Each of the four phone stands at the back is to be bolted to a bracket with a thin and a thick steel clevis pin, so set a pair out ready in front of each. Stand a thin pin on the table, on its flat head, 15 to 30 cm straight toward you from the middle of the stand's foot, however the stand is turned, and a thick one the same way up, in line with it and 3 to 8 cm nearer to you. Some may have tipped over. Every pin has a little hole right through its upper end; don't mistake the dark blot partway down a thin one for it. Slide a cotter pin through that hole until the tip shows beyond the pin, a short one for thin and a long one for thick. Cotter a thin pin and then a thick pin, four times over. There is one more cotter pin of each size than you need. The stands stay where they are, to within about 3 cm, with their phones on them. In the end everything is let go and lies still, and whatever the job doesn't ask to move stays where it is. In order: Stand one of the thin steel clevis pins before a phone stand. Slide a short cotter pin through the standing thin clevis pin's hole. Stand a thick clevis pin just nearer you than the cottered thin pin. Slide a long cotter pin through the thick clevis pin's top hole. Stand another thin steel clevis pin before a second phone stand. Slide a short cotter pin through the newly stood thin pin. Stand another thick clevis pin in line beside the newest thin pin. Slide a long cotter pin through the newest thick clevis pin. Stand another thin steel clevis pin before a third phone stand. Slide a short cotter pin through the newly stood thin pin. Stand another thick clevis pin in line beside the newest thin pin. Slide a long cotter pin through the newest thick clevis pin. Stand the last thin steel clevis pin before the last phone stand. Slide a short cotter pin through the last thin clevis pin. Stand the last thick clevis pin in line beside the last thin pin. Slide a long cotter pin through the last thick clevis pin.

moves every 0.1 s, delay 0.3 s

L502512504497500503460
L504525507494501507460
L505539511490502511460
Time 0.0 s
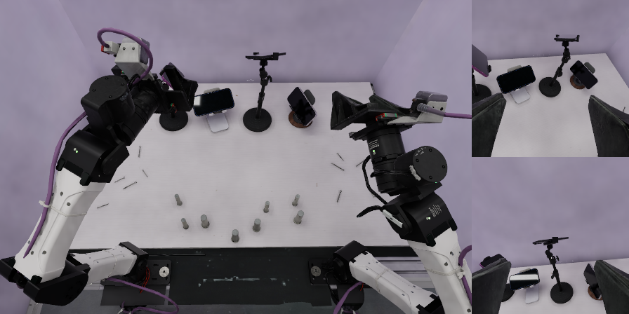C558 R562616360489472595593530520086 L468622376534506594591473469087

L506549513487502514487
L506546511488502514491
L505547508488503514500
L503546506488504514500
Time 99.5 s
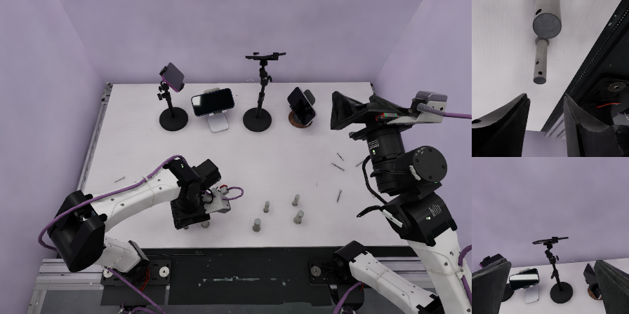C558 R562616360489472595593530520086 L460724330498600498526498403035

L507510507502504498500
L507511506502503498500
L506513505501502499500
L506513505
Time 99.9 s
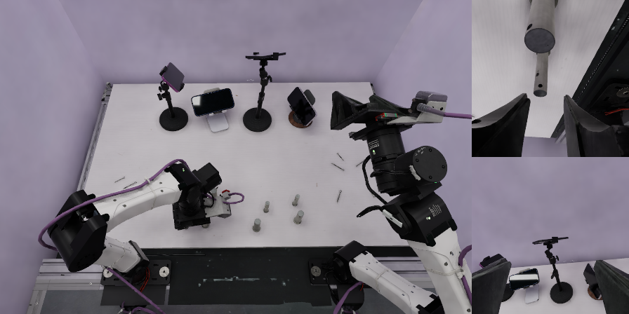C558 R562616360489472595593530520086 L461726330499600499518499402035

L506510505
L506507505
L506505505
L505504505
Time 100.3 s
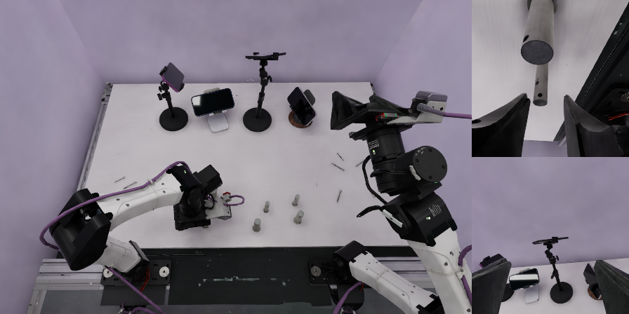C558 R562616360489472595593530520086 L461729331499600499516499401035

L504504504
L504504504
L503503503
L503502502
L502500502
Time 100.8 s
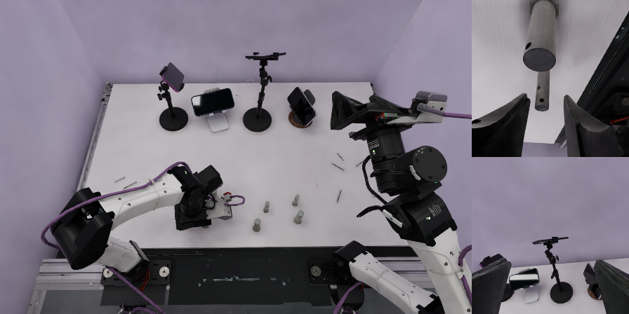C558 R562616360489472595593530520086 L462730331499600499516499401035

L501500501
hold
hold
hold
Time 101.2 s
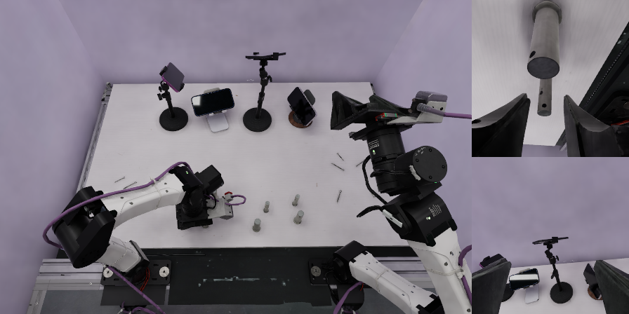C558 R562616360489472595593530520086 L462731332500600499516500401035

L500499500500501500465
L500499500500501500465
L500499500500501500477
L500499500500500499488
L500500500501500499488
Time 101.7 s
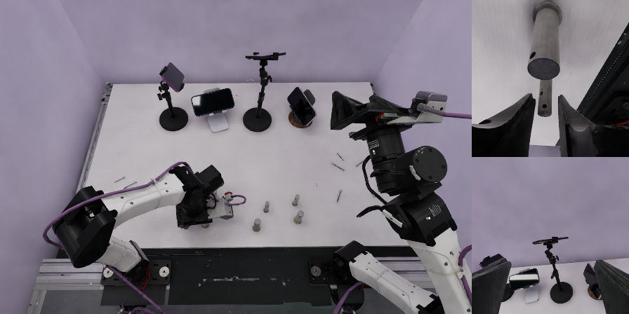C558 R562616360489472595593530520086 L462731332500600500516500401018

L500500500501500499488
L497493505500496500490
L493486511500492500490
L489485521500485500490
L487485529501479499490
L486489532500475500490
L485493529499474500490
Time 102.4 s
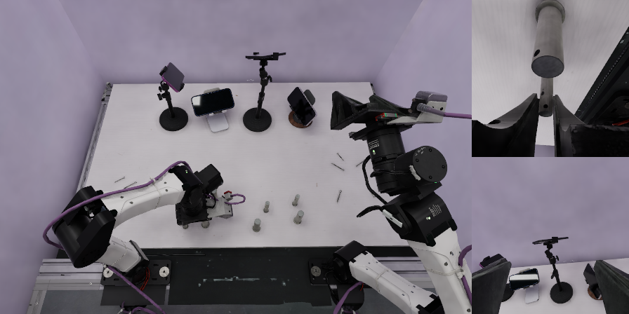C558 R562616360489472595593530520086 L461730333500600500518500402013

L486494528499473500490
L487494527500472500490
L488494526500472500490
L488494526500472500490
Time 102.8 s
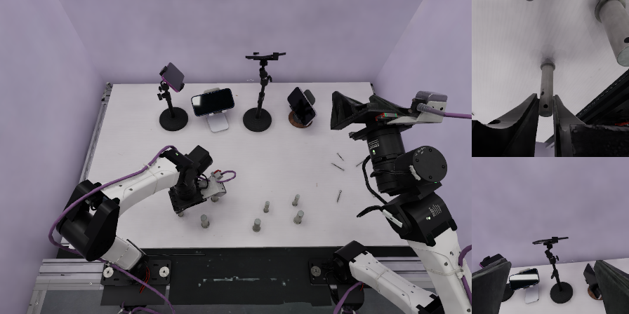C558 R562616360489472595593530520086 L457728343500600500539500408013

L488494526500471500490
L488494527500471500490
L488494527500470500490
L487495526499470500490
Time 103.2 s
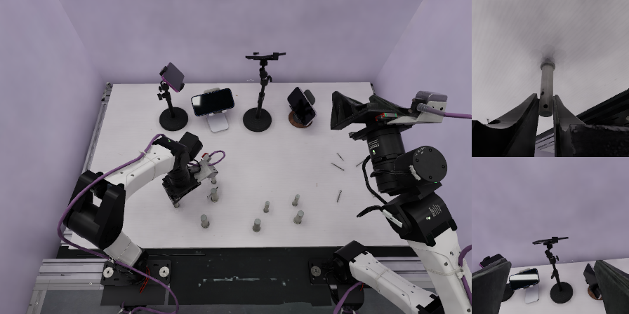C558 R562616360489472595593530520086 L453728351500600500561500421013

L487495526499470500490
L487495526499470500490
L486495527500470499490
L486495528500470499490
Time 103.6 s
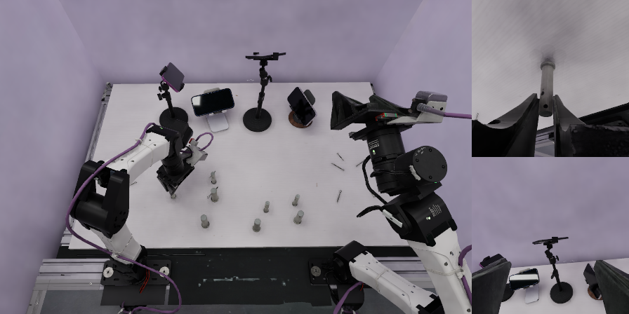C558 R562616360489472595593530520086 L449728359500600501579500439013

L490495520500477500490
L491496518499480500490
L493497515499483500490
L492497516499483500490
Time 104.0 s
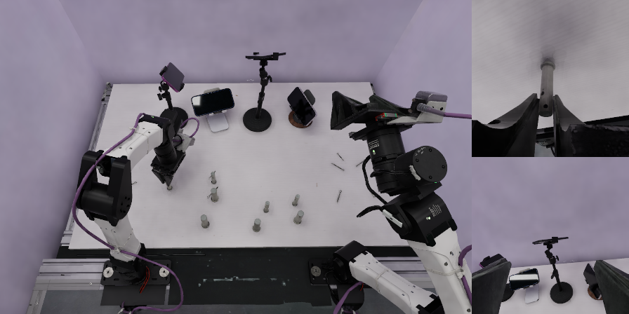C558 R562616360489472595593530520086 L444728368500600501592500462013

L491497516500484499490
L493496512500487499490
L495498509500490500490
L497500507500492500490
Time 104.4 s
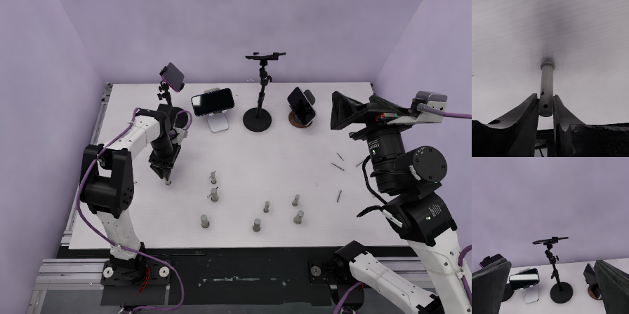C558 R562616360489472595593530520086 L442729372500600500597500475013

L497503507500493500490
L497504508500493500490
L496504509501493500490
L497502509502493499490
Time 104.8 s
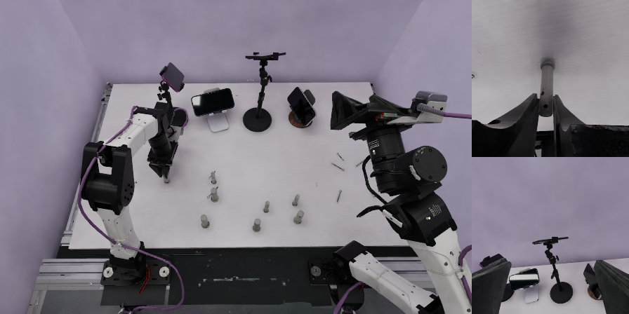C558 R562616360489472595593530520086 L441730374500600500598500481013

L497500508502494499490
L497500508502495499490
L497500508502495499490
L498500508502496499490
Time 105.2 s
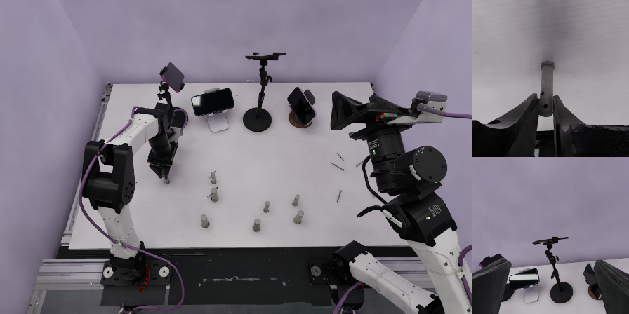C558 R562616360489472595593530520086 L441731374500600498599500483013

L498500508502496500490
L500500507
L501500505
L501500503
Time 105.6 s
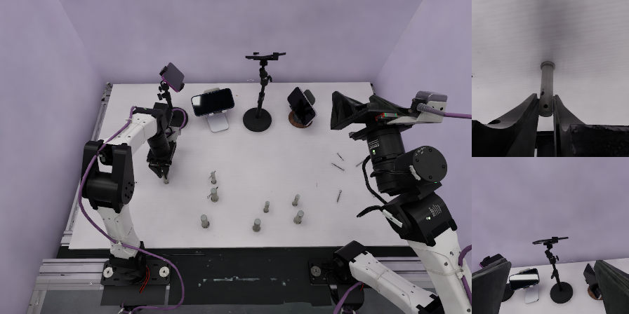C558 R562616360489472595593530520086 L440731374501600499599499486013

hold
hold
L500500501500501500525
L500500501500501500525
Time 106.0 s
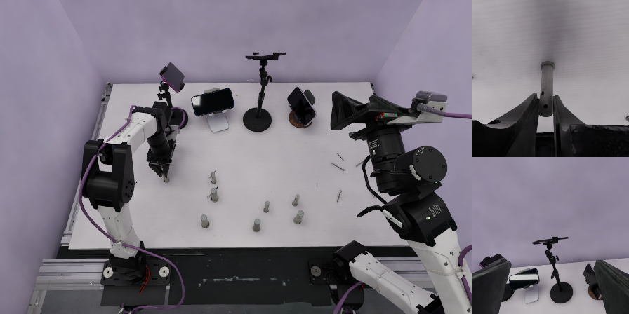C558 R562616360489472595593530520086 L440731375501600500599499488013

L500500501500501500523
L500499498
L499497497
L499497497
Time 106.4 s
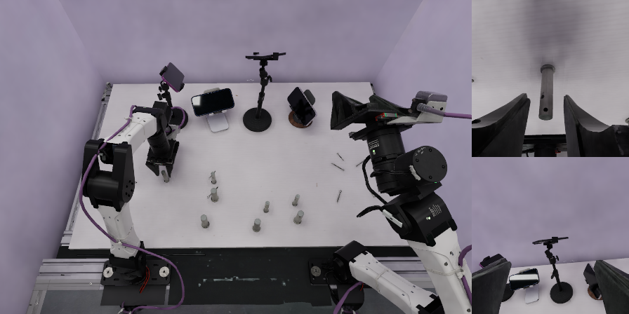C558 R562616360489472595593530520086 L441732376501600500599499488036

L500498497
L500486497
L499475497
L490469487500506500500
L481469475499511500500
L481477472498511500500
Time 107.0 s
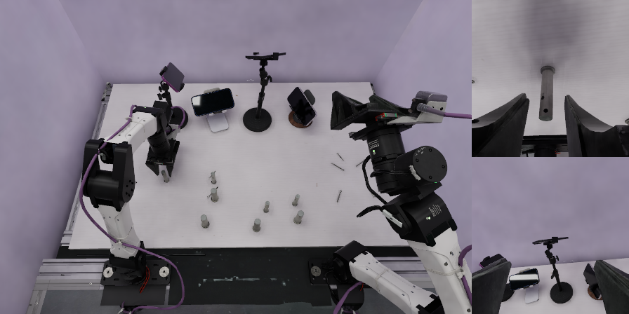C558 R562616360489472595593530520086 L441730377501600501599499488037

L474486465497514501500
L471496461496518501500
L473502462495518501500
L469500465496521501500
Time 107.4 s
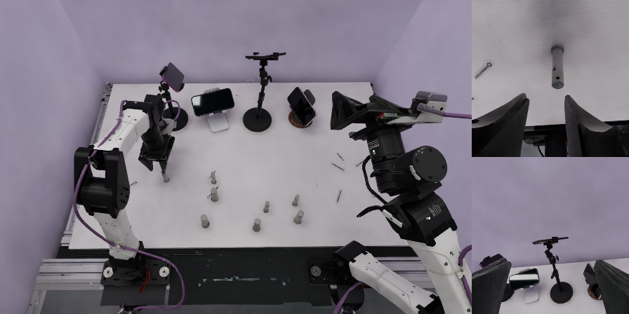C558 R562616360489472595593530520086 L437722375501600505598500482037

L467499468498524501500
L474501473497520501500
L471502473498521500500
L469502475498524500500
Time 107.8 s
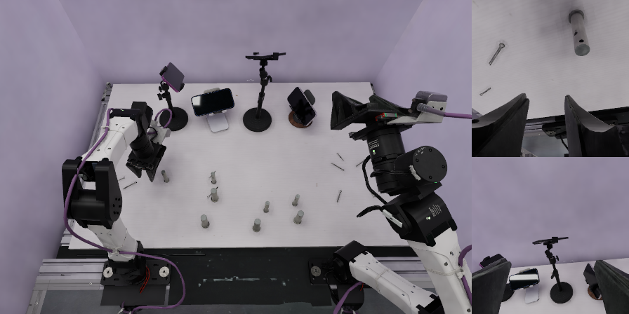C558 R562616360489472595593530520086 L429721366501600503594500467037

L462505471497527500500
L459504473498529500500
L459506476498531500500
L459509478498532500500
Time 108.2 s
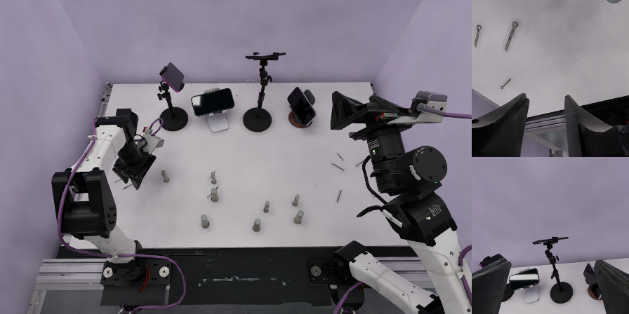C558 R562616360489472595593530520086 L418720360499600502587501451037

L458513481498533500500
L458516484498533499500
L470514490499527499500
L476518494499524499500
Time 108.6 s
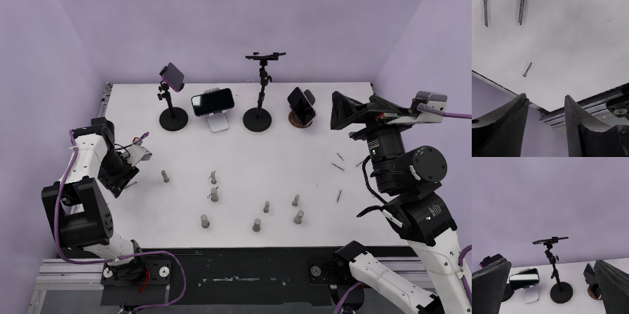C558 R562616360489472595593530520086 L405721353499600501574501432037

L482522496499522499500
L483526494498519499500
L485525493498516498500
L491524495498513498500
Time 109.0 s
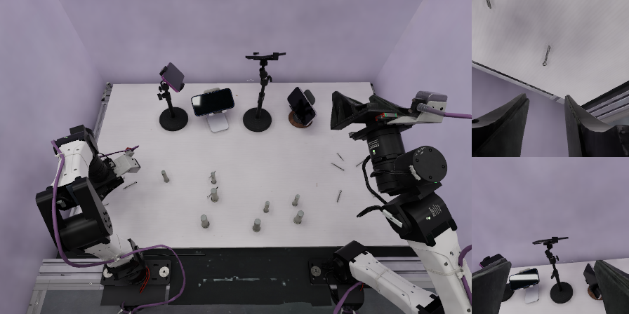C558 R562616360489472595593530520086 L394723351498600502557502418037

L496522496498510498500
L501522496498508498500
L503521495498506498500
L503520494498505498500
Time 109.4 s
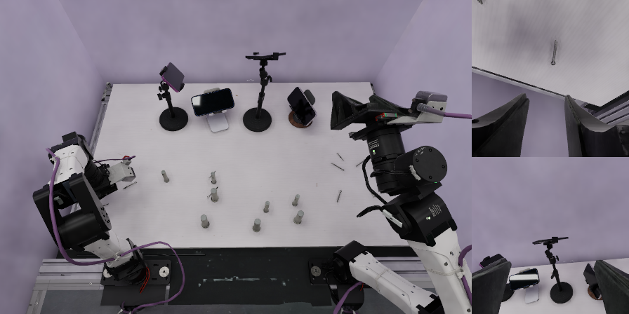C558 R562616360489472595593530520086 L388728351498600501546502411037

L502519493498504498500
L502519493498504498500
L503517492498503498500
L504514492498502498500
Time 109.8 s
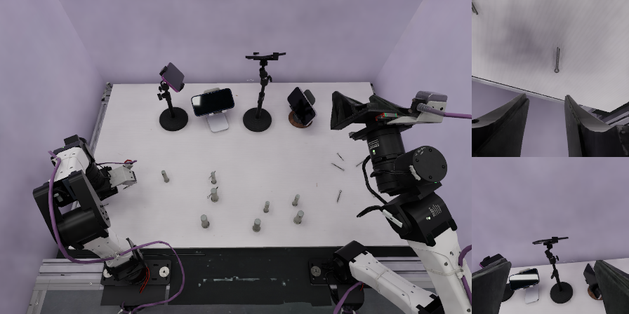C558 R562616360489472595593530520086 L388732351498600502541503409037

L504511492497501497500
L504510492497501497500
L505509491497501497500
L505508492497501497500
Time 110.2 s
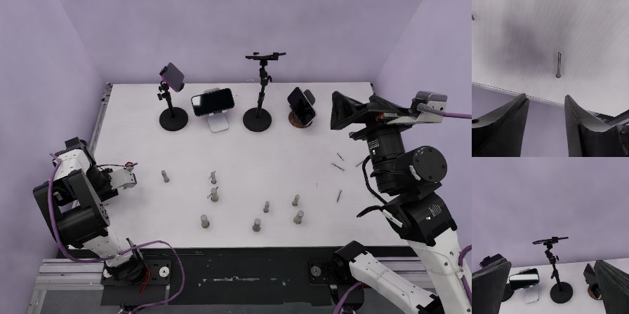C558 R562616360489472595593530520086 L387734352498600502539503408037

L505507492498501498500
L504505494
L503503496
L501501500
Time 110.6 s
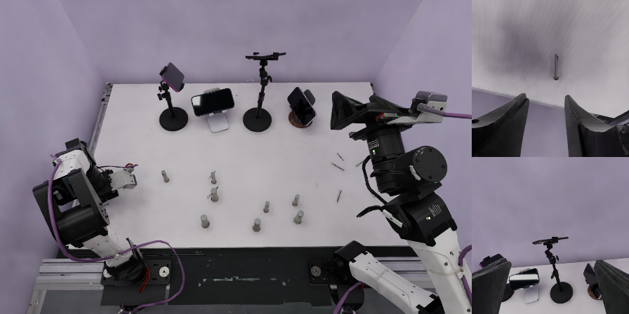C558 R562616360489472595593530520086 L387735351498600501538502408037

hold
hold
hold
hold
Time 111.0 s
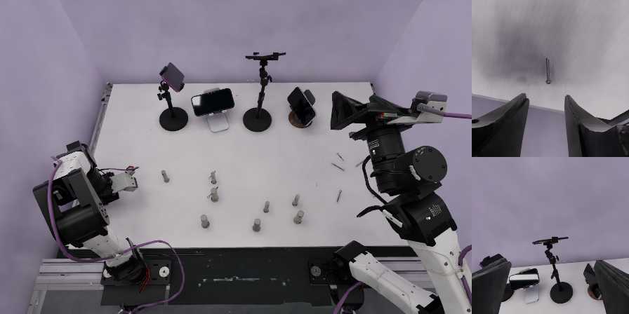C558 R562616360489472595593530520086 L388736349499600499538500407037

L502504500500500499480
L502508500500500499480
L502510499500500499485
L502511499
L501511500
L500511501
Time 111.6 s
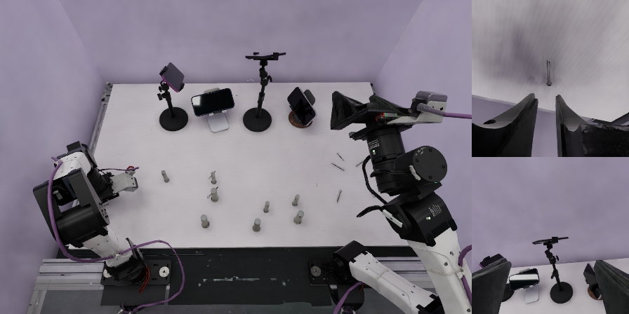C558 R562616360489472595593530520086 L388737349500600500538500407018

L500511501
L500508501
L500505501
L500503501
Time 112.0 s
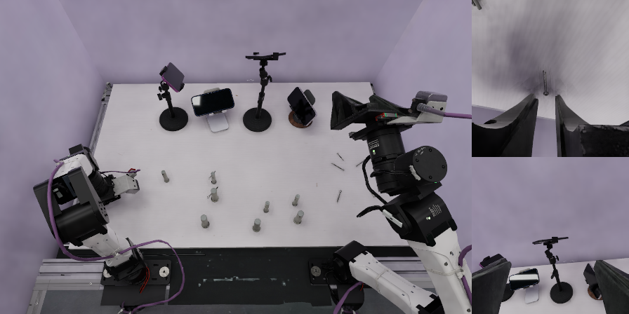C558 R562616360489472595593530520086 L389740349500600500538500407018

L500503501
L501503500
L501503500
L501503500
L501503500
L501503500
L501503500
L501503500
L501503500
L501503500
L501503500500500500483
L501503500500500500483
L500503501500500500490
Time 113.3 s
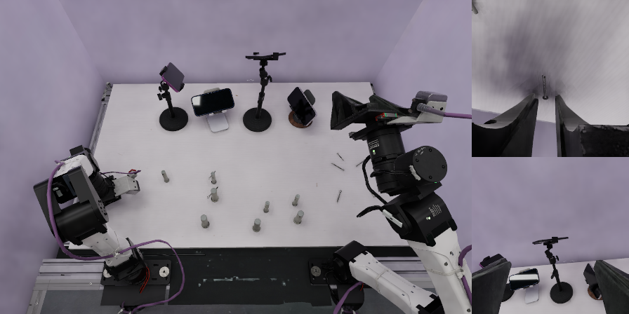C558 R562616360489472595593530520086 L389741349500600500538500407018

L500503502
L500503502
L500502502
L501491502500497500496
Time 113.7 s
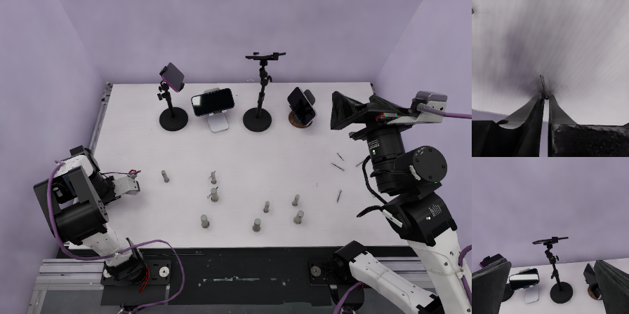C558 R562616360489472595593530520086 L389741348500600499538499407005

L502479502500494500496
L513468504500486500496
L522457507501479500496
L534456508501474501496
L542460506501470500496
L545470501499468499496
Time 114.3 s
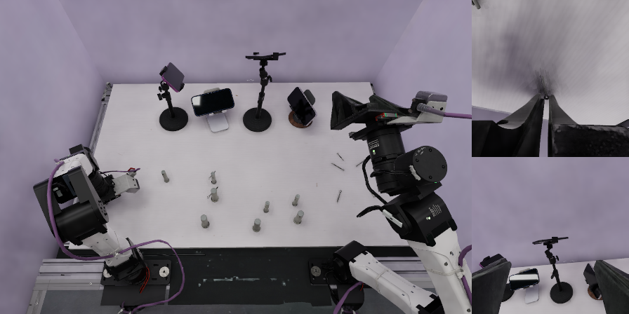C558 R562616360489472595593530520086 L390739349500600499543499410005

L545477500498466499496
L544481501499465499496
L544482504500464500496
L544484505500463500496
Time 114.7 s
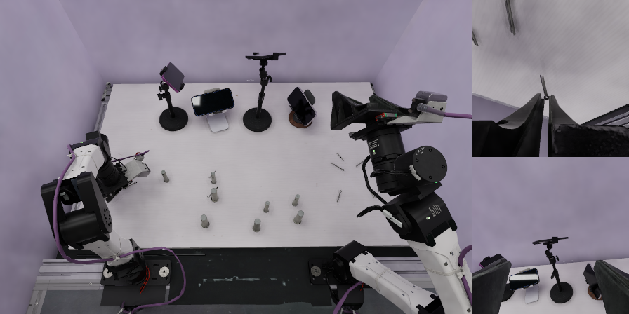C558 R562616360489472595593530520086 L402732353500600501561500421005

L544485507500463500496
L545487507500464500496
L544488507500466500496
L533488505500472500496
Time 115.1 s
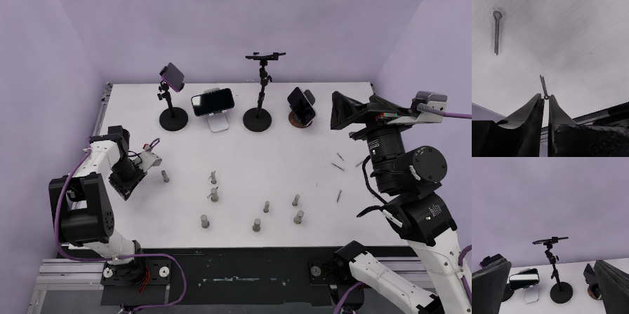C558 R562616360489472595593530520086 L415730354501600500580500441005

L528487508500476501496
L524487509500479501496
L522487510500481501496
L520488509501484501496
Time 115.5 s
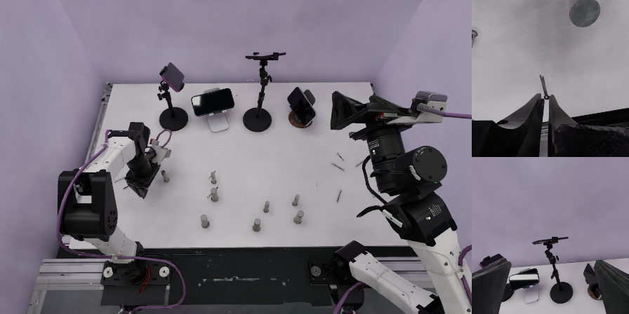C558 R562616360489472595593530520086 L428730356501600500593499462005

L515487506501487501496
L511487508501490501496
L508487510501493501496
L506488512501495501496
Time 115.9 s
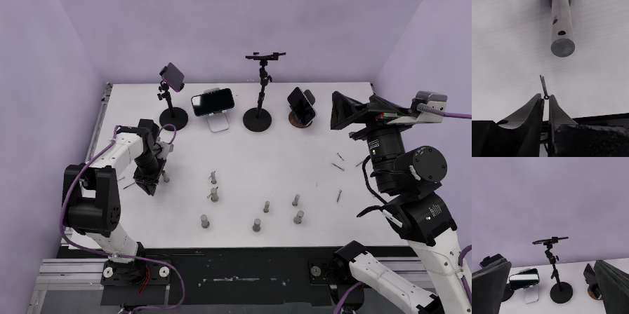C558 R562616360489472595593530520086 L434730358501600500597499477005

L505488511501496501496
L505488511501496501496
L505488510501496501496
L504488507501497501496
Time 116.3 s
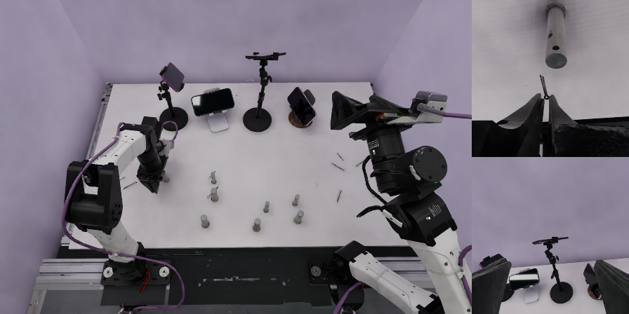C558 R562616360489472595593530520086 L436730360501600500599499483005

L503488504
L502487503
L502487503
L502487503
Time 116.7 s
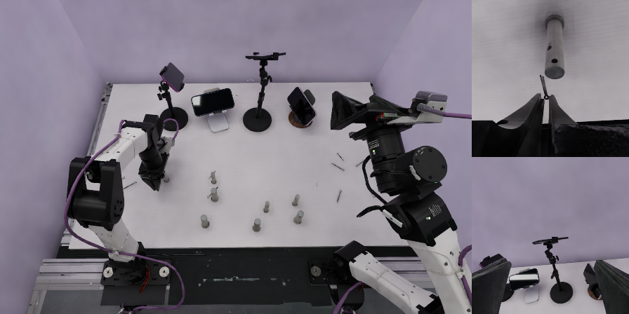C558 R562616360489472595593530520086 L437730362501600500599499485005

L502489503
L500493500
L499496499
L498498499
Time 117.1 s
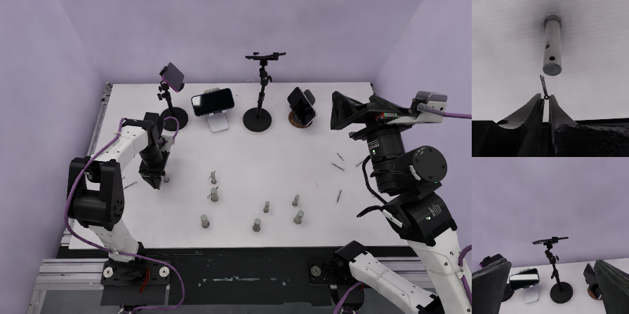C558 R562616360489472595593530520086 L437728363501600501599499486005

L498498501
L499499502
L499499502
L499499502
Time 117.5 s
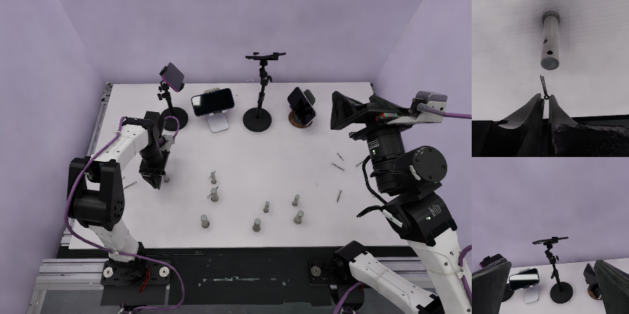C558 R562616360489472595593530520086 L438727363501600499599499487005

L500499502
L500499502
L500499502
L500499502
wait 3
L503500502500505500496
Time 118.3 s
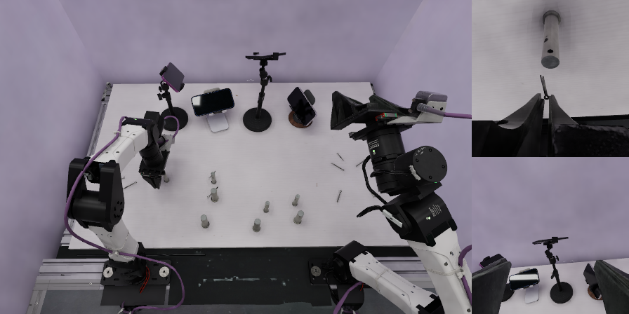C558 R562616360489472595593530520086 L438727363501600500599499487005

L506500503500509500496
L505500502500509500496
L503501502499507500496
L500503501499504500496
L500503502499503500496
L499504501498502500496
L499504501498502500496
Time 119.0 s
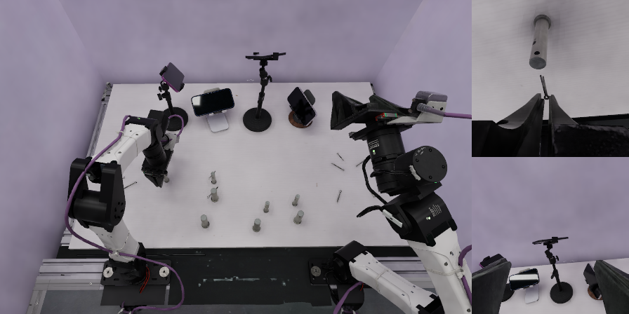C558 R562616360489472595593530520086 L440726364501600502598499480005

L499504501498502500496
L499505500497502501496
L499506499497502501496
L499506499497502501496
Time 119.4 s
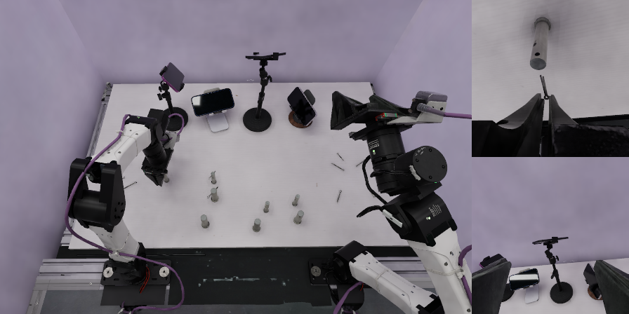C558 R562616360489472595593530520086 L440725364501600503598499480005

L499507498497502500496
L499506498497502500496
L500504498
L500502499
